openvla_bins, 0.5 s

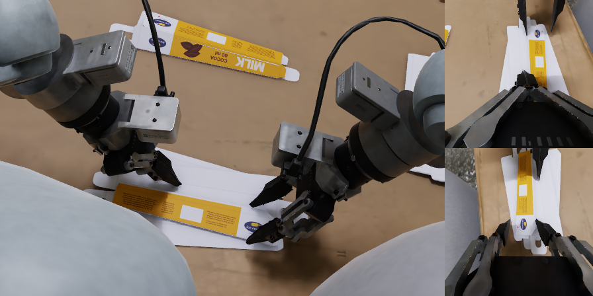R 39 86 923, -65 46 60, 12 -72 68, 52. L -56 41 942, 49 51 71, -14 85 -51, 0. Camera 844, 18 -49 -85

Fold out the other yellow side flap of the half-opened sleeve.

129 129 114 128 128 127 145 128 128 128 128 128 128 0
